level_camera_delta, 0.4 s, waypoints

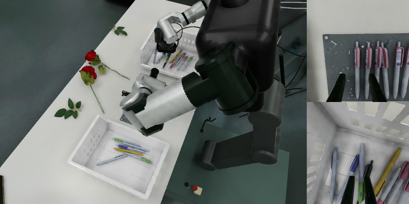R 80 957 998, 4 94 34, 99 0 -11, 16. L -56 967 588, -19 98 7, 38 0 92, 44. Camera 1007, 0 84 55, 100 0 0

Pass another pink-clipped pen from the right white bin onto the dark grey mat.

R532486473478515507499 L500500500500500500502
